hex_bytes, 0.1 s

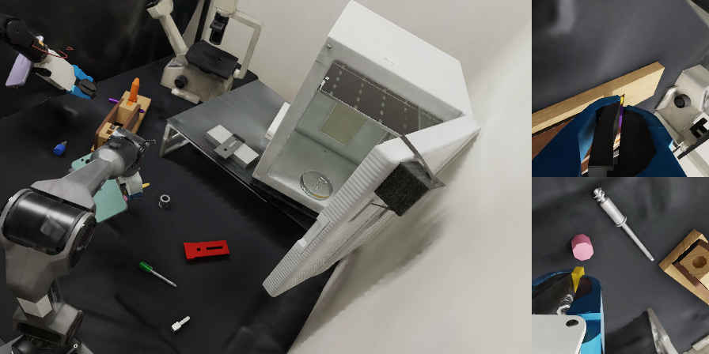R -74 786 656, -5 90 43, -63 -36 69, 8. L -281 775 994, 45 73 51, -5 -55 83, 0. Camera 867, 26 66 71, 93 -37 0

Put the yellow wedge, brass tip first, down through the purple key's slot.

7DA86280C7A87DF8DCFFF800800800800800800FFF
